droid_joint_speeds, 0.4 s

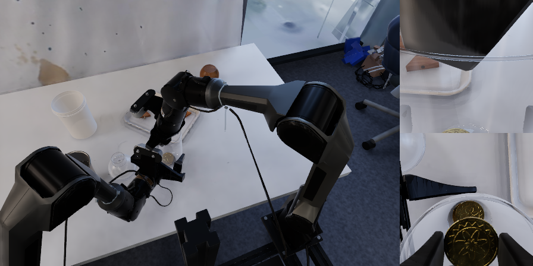R joints 31 100 -73 2 50 -3, 304 -43 137, 22 19 -96, 64 -77 0, 38. L joints -59 123 -38 -15 -63 0, 300 -45 53, 71 -62 -34, -65 -76 0, 82. Camera -119 -6 718, 56 -19 -81, -31 -95 0

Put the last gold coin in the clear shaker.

[0.00, 0.01, 0.01, 0.00, -0.02, -0.01, 0.73, 0.00, 0.00, 0.00, 0.00, 0.00, 0.00, 0.28]
